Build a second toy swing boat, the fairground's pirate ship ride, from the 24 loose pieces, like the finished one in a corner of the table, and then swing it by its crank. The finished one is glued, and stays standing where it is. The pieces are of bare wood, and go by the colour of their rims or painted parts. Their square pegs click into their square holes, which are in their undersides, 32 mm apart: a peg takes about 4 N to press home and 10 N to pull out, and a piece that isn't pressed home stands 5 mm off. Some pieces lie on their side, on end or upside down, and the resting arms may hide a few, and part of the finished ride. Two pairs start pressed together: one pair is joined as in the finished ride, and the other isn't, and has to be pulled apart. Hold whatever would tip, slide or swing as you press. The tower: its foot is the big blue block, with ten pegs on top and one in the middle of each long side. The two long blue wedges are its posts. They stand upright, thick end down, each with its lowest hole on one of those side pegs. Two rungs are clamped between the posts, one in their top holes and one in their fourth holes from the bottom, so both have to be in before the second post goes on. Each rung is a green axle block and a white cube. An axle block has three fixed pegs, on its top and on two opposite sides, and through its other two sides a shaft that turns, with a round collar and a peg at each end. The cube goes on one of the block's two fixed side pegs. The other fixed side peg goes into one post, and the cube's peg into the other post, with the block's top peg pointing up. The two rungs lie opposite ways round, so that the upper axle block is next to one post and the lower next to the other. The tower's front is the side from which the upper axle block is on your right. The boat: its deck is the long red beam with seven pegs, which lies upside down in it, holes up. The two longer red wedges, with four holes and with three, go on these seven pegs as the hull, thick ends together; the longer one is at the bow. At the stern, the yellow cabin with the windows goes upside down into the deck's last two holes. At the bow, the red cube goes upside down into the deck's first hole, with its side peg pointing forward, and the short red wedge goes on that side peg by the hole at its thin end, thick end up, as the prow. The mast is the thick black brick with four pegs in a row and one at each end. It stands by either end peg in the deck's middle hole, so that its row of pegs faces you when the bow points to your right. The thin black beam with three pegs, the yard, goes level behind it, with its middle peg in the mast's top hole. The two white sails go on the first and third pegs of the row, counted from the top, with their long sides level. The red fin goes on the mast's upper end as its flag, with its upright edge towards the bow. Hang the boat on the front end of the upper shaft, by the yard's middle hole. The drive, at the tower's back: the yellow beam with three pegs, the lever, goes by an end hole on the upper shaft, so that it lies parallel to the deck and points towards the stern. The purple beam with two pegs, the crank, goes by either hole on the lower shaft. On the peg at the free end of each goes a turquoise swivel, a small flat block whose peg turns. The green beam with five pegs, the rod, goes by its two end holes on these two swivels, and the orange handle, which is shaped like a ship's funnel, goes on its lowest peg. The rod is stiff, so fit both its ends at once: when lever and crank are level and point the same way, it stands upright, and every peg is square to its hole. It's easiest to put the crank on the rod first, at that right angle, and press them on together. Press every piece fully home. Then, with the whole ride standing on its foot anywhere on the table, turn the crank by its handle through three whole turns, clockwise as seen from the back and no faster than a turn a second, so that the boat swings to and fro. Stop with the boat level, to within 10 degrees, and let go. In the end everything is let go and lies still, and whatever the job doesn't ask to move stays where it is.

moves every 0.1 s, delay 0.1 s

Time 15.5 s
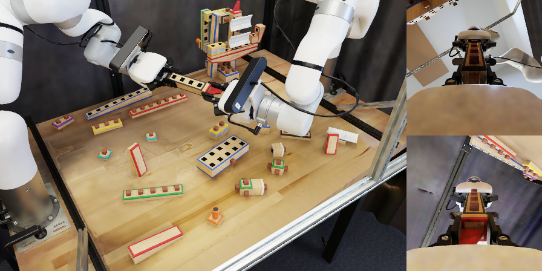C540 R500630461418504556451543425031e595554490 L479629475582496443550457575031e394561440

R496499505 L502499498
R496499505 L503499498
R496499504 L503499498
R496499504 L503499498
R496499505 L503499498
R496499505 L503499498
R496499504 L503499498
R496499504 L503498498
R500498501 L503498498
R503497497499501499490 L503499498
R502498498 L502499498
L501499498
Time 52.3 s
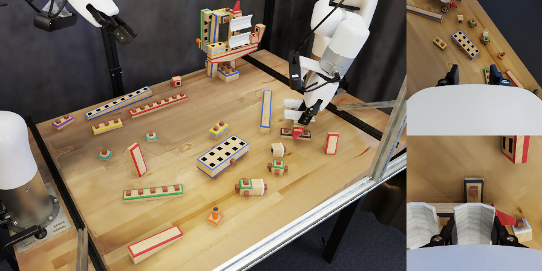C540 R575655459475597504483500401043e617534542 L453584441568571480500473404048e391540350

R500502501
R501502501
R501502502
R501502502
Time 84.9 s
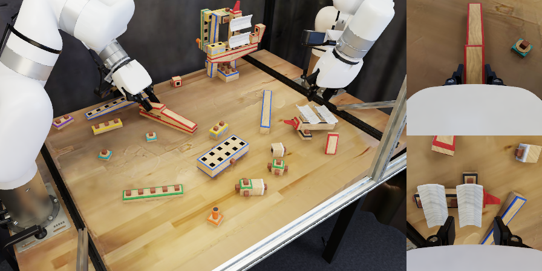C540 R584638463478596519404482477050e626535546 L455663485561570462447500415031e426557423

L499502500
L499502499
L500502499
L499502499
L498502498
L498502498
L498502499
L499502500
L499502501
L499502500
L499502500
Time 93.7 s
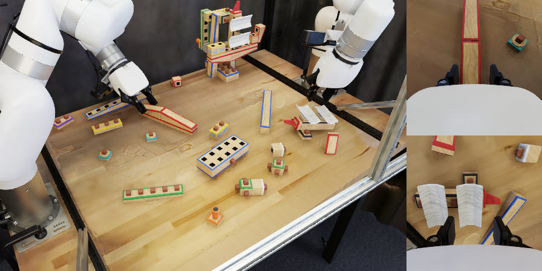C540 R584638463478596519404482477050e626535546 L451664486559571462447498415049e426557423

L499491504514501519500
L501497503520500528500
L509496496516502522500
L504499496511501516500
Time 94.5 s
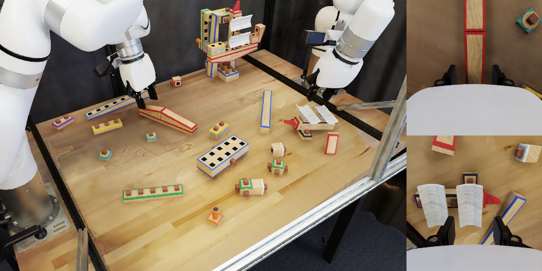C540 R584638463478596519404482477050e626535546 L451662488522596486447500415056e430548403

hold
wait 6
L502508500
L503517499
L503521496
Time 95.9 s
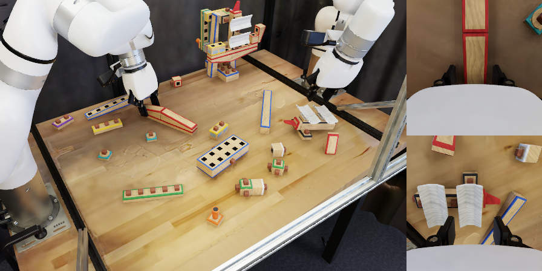C540 R584638463478596519404482477050e626535546 L452670488523596486446501416056e433551405

L500502500499500501460
L500500501500500500460
L500500500500500500469
L500501500500500500469
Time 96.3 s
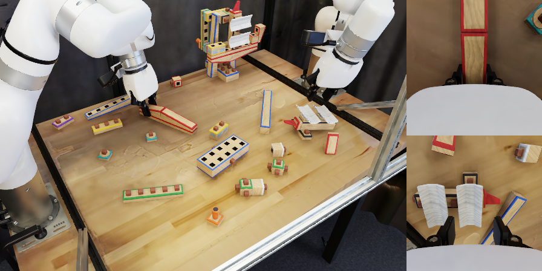C540 R584638463478596519404482477050e626535546 L452670487522597486446500416031e434552405

L500501500500500500469
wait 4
L500489500
L500479500
L506472499501503499490
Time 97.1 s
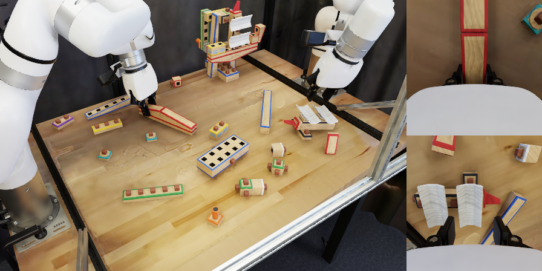C540 R584638463478596519404482477050e626535546 L452668487521597485446499416031e433551405

L511472497501506500490
L525478490503513500490
L535485486504520500490
L538491482503525501490
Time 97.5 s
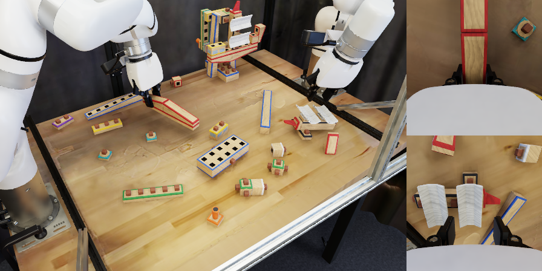C540 R584638463478596519404482477050e626535546 L458659484518597485435501424031e429547400

L536493484503528502490
L536493484503529501490
L536494485503530501490
L533494485502530501490
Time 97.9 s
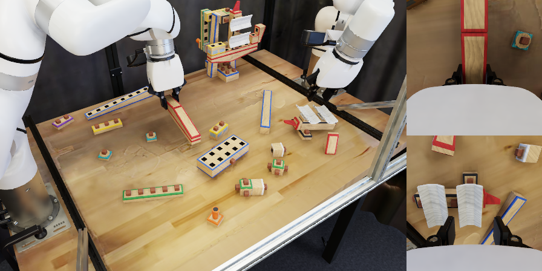C540 R584638463478596519404482477050e626535546 L470657478511598483412501452031e431547397

L533494485501530501490
L533494486500530501490
L533494486499530501490
L534494486499530501490
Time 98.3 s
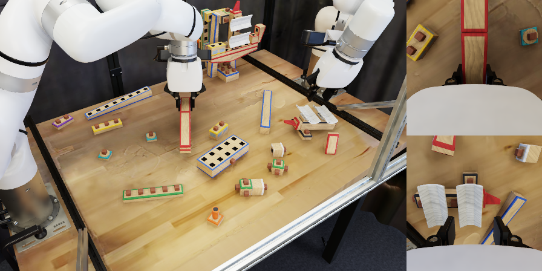C540 R584638463478596519404482477050e626535546 L485655470499598481400499502031e435550397

L536493486498530501490
L539493484497529501490
L542492484497529500490
L539496485497523499490
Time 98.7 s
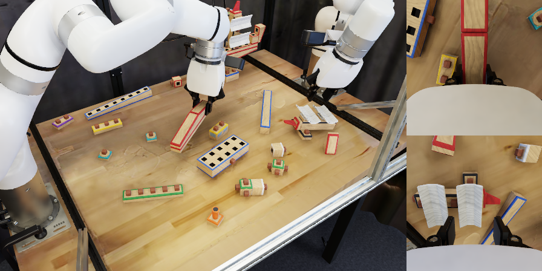C540 R584638463478596519404482477050e626535546 L498653464488597479411499545031e441556399

L535501487498516499490
L518512494499508500490
L507520498
L499514500
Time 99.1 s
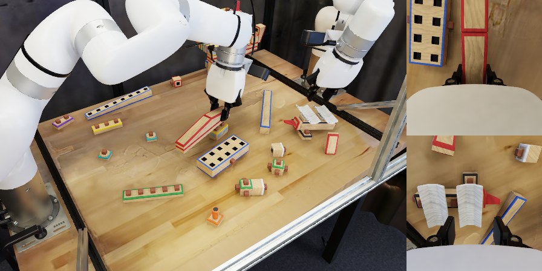C540 R584638463478596519404482477050e626535546 L509655459485597480421501561031e446562401

L499504499
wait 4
L500501501
L501503502501501500490
L500504501
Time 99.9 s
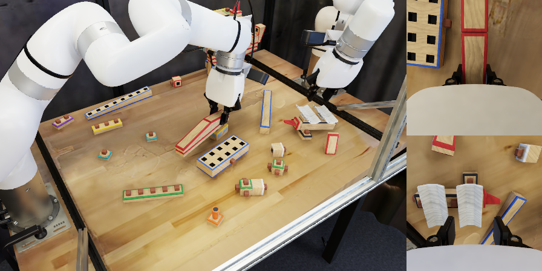C540 R584638463478596519404482477050e626535546 L509658459485597480421500561031e446563401

L500505500
L499505500
L499504500
L499502500
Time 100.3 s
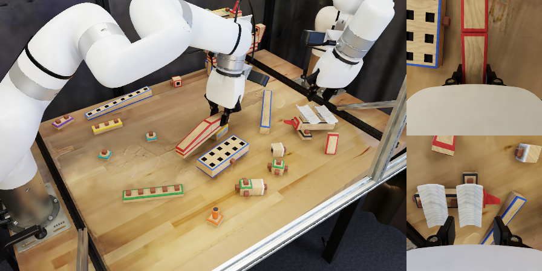C540 R584638463478596519404482477050e626535546 L509659460484597480422500562031e447563401

L499502500
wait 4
L499501499
L499502498
L499502498
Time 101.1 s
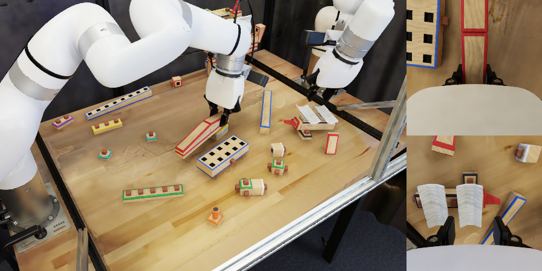C540 R584638463478596519404482477050e626535546 L509660460485597480421500562031e447563401

L500500500500499500490
L500499502500498500490
hold
hold
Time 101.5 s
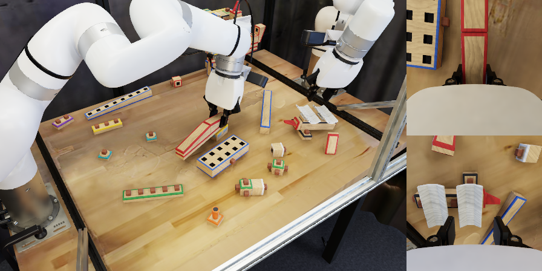C540 R584638463478596519404482477050e626535546 L509660459485597480421500561031e447563401

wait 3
L500502500
L500504500
L499505500
L499505499
L499505499
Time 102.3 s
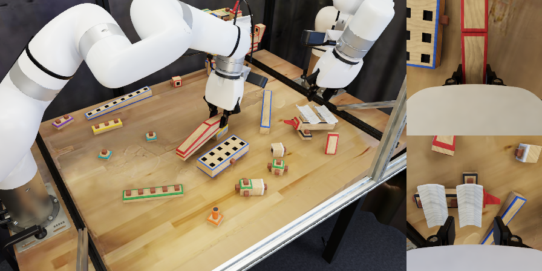C540 R584638463478596519404482477050e626535546 L509661460485597480420500561031e447563401

L499505499
L498506499499500501490
L498506498
L498504498
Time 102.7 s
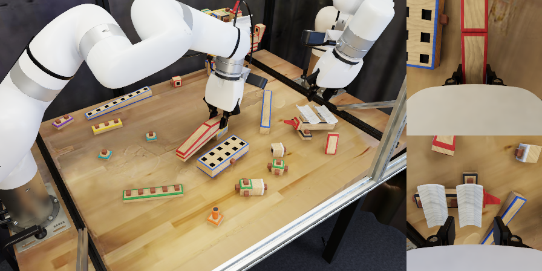C540 R584638463478596519404482477050e626535546 L509662460485597480420500560031e447564401

L499503498
L499503499
L499503499
L499503498
L499503498
L499503499
L499503499
L499504498
L499504497499500501490
L498504497
L499505498
L499505498
L498504497
L498504497
L498505498
L499505498
L499504497
L498504497
L498505498
L498495498
L498485497
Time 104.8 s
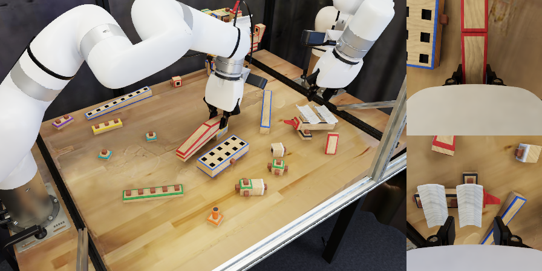C540 R584638463478596519404482477050e626535546 L508662460484597479420500560031e447563401

L495477494500501500490
L492472492501502499490
L473481479502504497490
L457490468502506496490
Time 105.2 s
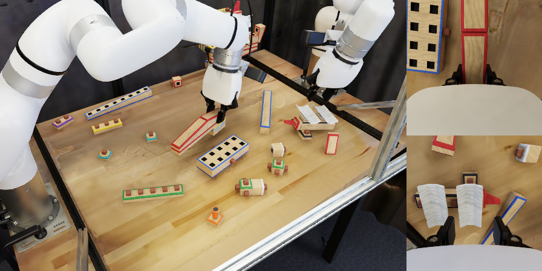C540 R584638463478596519404482477050e626535546 L505654457485597481422500562031e441557398

L445497457502508496490
L443501457503509496490
L443500453502510496490
L443501455503510496490
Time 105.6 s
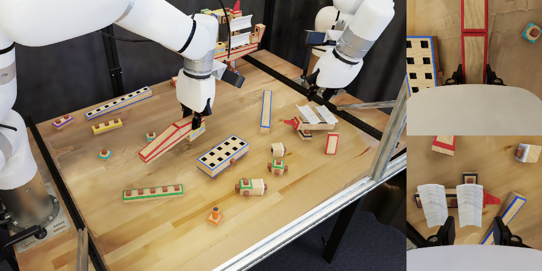C540 R584638463478596519404482477050e626535546 L488651445489599489429500571031e421540389

L446501455503509496490
L447502454502509496490
L461510464501507497490
L474518475500504498490
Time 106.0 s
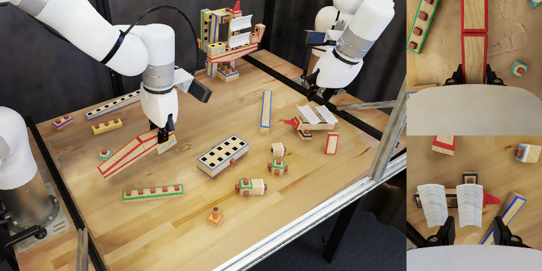C540 R584638463478596519404482477050e626535546 L465650428495600498440499580031e384534392

L486523488
L495523495
L497519498
L498513499
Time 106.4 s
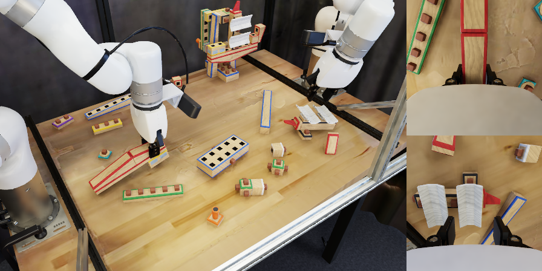C540 R584638463478596519404482477050e626535546 L460659423496600498442500581031e381534392

L499505500
L499502500
L500500499500500500515
L500500499500500500515
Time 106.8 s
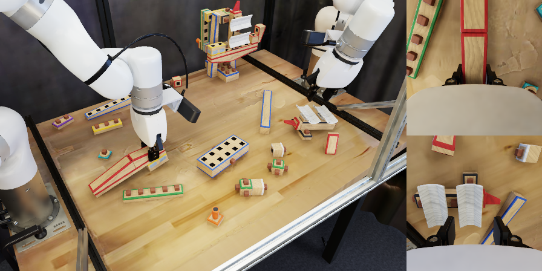C540 R584638463478596519404482477050e626535546 L460661423496600498442499581031e383534392

L500500500500500500513
hold
hold
hold
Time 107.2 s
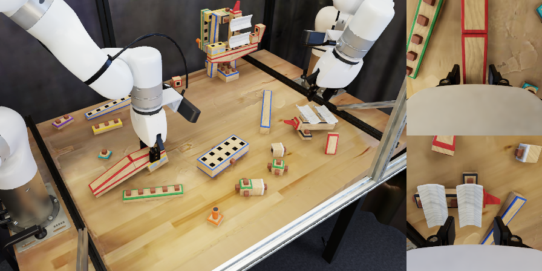C540 R584638463478596519404482477050e626535546 L460661423496600498442499581045e383534392

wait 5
R503504491501502499508 L501491500
R507507483503503498508 L501481500
R514513467509508494506 L504464501
R520517454513514491500 L504453501
R523520445514514489500 L506458502
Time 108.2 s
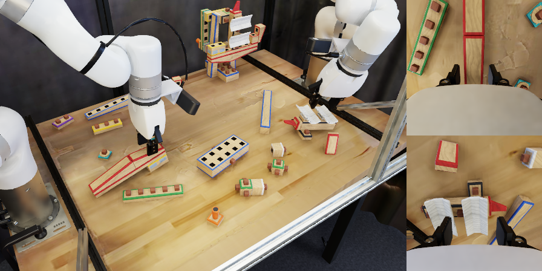C540 R587642455484594530402488487057e614535531 L459651423494600497442499581045e376535392

R523519443515514490500 L505468502
R518520457510510493500 L502484501
R512521470505505495500 L503494501
R505519493503502498500
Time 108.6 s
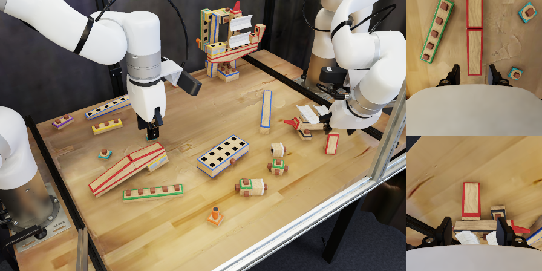C540 R595649438500588548400499503057e592546503 L461641423496600498442499581045e369537393

R502520505
R500512508
R500504505
hold
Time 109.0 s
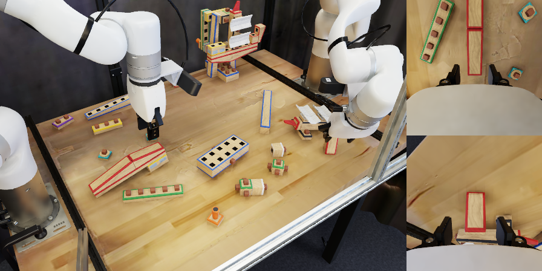C540 R596656437503587550400501504057e590549499 L461641423496600498442499581045e369537393

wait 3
R500507504
R500514507
R500515510
R500514510
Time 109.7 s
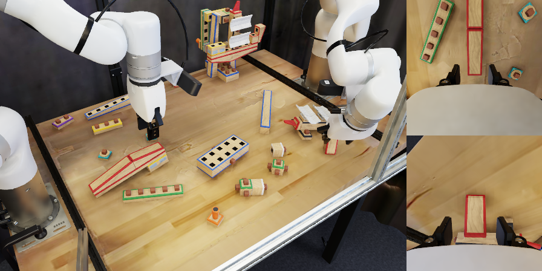C540 R596659439503587549400500504057e590549499 L461641423496600498442499581045e369537393

R500510507
R500507505
R500504502500500500460
R500502502500500500460
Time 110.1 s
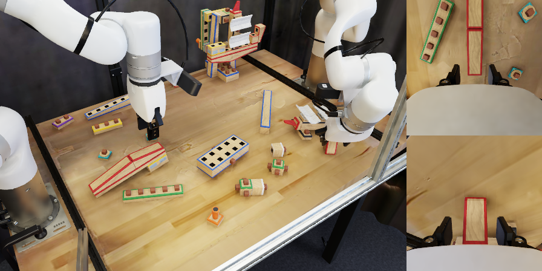C540 R596663441503587550400500504052e589549499 L461641423496600498442499581045e369537393

R499500501500500500460
R499500500500500500470
R500500500500500500470
R500500500500500500470
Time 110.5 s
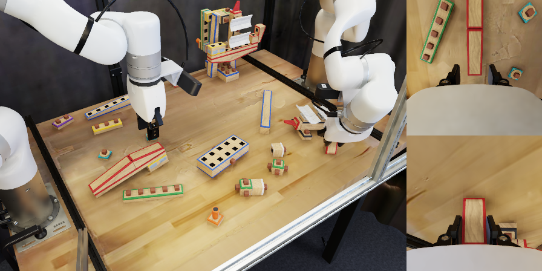C540 R596663441503587550400500504031e589549499 L461641423496600498442499581045e369537393

hold
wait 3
R500491500 L501501514500495500524
R500482500 L502503527500490500524
R500464498 L504505548501476500516
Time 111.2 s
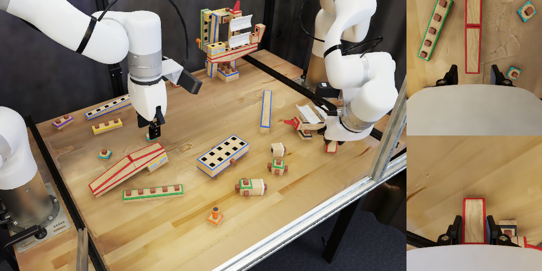C540 R596661442503586550400501504031e590548500 L461641427496600498438499579058e372536392

R500452498 L506507563502466501500
R499457496 L505508570502459501500
R499468496 L505507570503455501500
R500484498 L504506567503454501500
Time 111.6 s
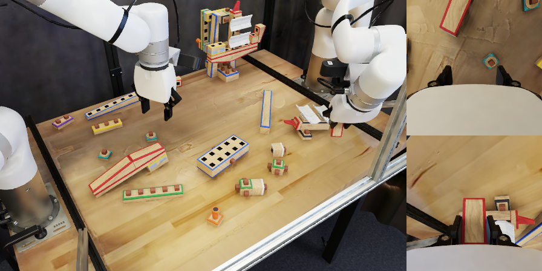C540 R596645442503586550400501504031e594544505 L464644450497600497407498537068e390534392

R500495498 L505505564503455501500
L504505562503455501500
L504505560503455501500
L504504559503455501500
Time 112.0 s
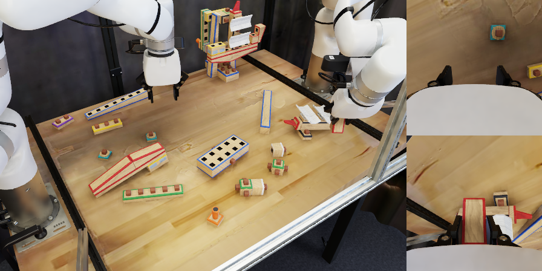C540 R596642442502587550400500504031e594543506 L466648475498600497405497468068e415539394

L505504559503456501500
L505504561503456501500
L505504561503456501500
L507505564502456500500
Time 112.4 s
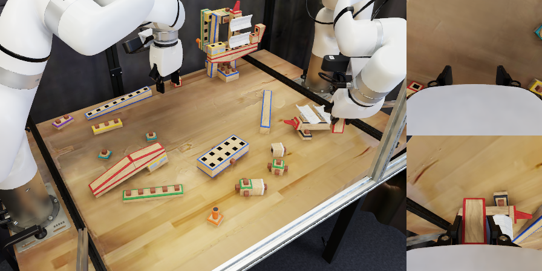C540 R596642442503587550400500504031e594543506 L468650498499600498449498414068e433552404

L508505566502457500500
L507505571503459500500
L510504573503462500500
L508507563502472500500
